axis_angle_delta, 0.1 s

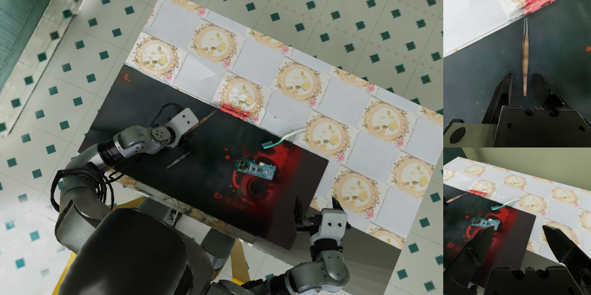R 242 -267 150, 73 34 -60, 42 -91 -1, 82. L 264 120 14, 46 -23 -86, -44 -90 1, 35. Camera 195 -27 840, 8 4 -100, 47 -88 0

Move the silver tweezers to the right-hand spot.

right position: 0.0 0.0 0.0
left position: -0.3 -0.2 -0.5; rotation: -0.10 0.86 -0.50 0.5; gripper: 3.4
